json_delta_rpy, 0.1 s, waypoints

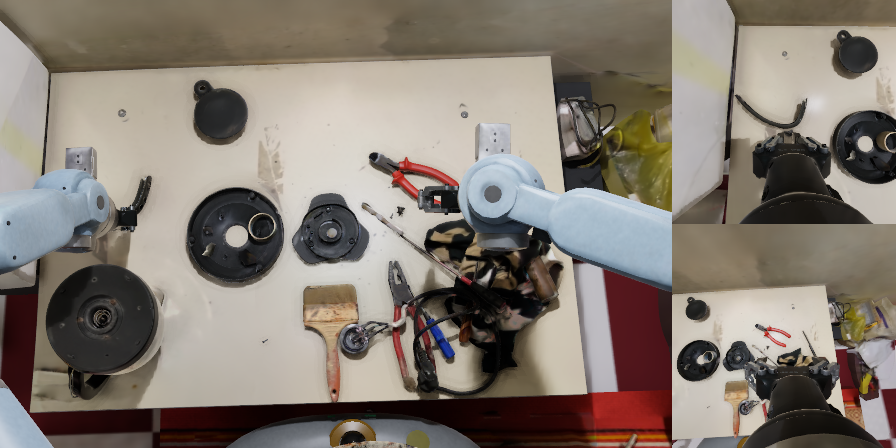R 460 -182 171, 26 -2 -96, -6 -100 0, 103. L 486 357 13, 18 0 -98, 1 -100 0, 21. Camera 107 19 1343, 27 -1 -96, -4 -100 0

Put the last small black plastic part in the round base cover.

{"right": {"position": {"x": 0.5, "y": -1.0, "z": 0.4}, "rotation": {"roll": 0.0, "pitch": 0.0, "yaw": -0.1}, "grip": 1.00}, "left": {"position": {"x": -3.4, "y": -0.8, "z": 9.2}, "rotation": {"roll": -0.2, "pitch": 0.1, "yaw": 0.5}, "grip": 0.00}}
